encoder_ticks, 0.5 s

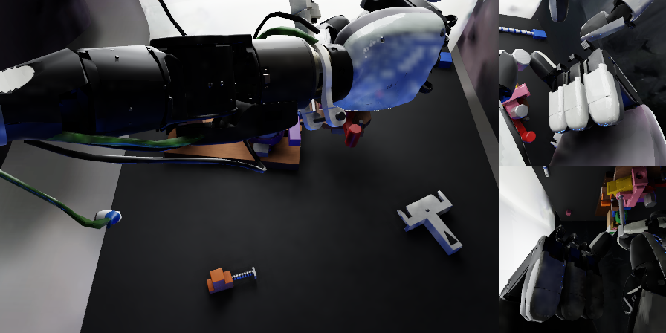R joints 8 -83 119 44 -58 -99, 537 -143 201, -55 62 -56, -83 -50 27, 20, tips 40 95 67, 43 49 71, 23 74 4, 38 72 -10, 49 71 -26. L joints 19 -81 70 64 -16 96, 515 -80 168, 71 -8 -70, -12 -99 0, 13, tips 35 -91 72, 34 -50 74, 17 -76 7, 31 -76 -4, 42 -80 -24. Camera 138 46 463, 56 0 -83, -4 -100 -3
2138,1103,3406,2554,1385,925,20,40,95,67,43,49,71,23,74,4,38,72,-10,49,71,-26,2270,1121,2842,2778,1871,3142,13,35,-91,72,34,-50,74,17,-76,7,31,-76,-4,42,-80,-24

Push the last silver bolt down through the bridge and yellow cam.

2138,1103,3406,2554,1385,925,26,40,95,67,43,50,71,23,74,5,38,72,-9,49,71,-26,2288,1112,2856,2734,1861,3190,0,35,-92,72,34,-50,74,17,-76,7,31,-76,-4,42,-80,-24
